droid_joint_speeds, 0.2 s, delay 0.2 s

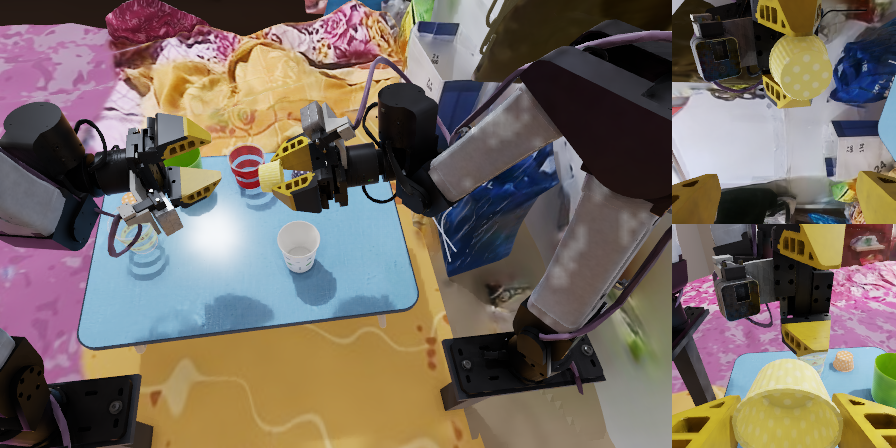R joints 31 104 34 57 -59 -10, 252 5 227, -1 99 -12, 100 0 -3, 45. L joints -10 105 25 78 73 91, 283 101 237, 13 -99 -1, -3 1 -100, 70. Camera -101 -4 662, 52 -11 -84, -12 -99 6

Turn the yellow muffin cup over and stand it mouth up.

[0.08, -0.14, 0.13, -0.67, 0.20, -0.32, 0.54, 0.44, 0.00, 0.09, -0.08, 0.13, -0.01, 0.25]
